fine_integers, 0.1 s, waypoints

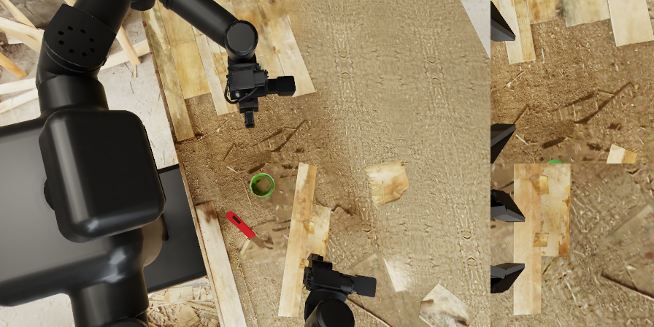R 369 -290 104, -1 0 -100, -44 -90 0, 56. L 324 227 149, 0 0 -100, -17 -98 0, 100. Camera 218 -114 1064, 6 19 -98, 96 -28 0
36869,-28967,10414,30589,-7066,-108,5580,32410,22711,14861,31267,-2720,47,10000

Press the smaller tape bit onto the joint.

37005,-29215,13614,30617,-7089,-63,9042,32296,22643,14833,31333,-2761,112,9990
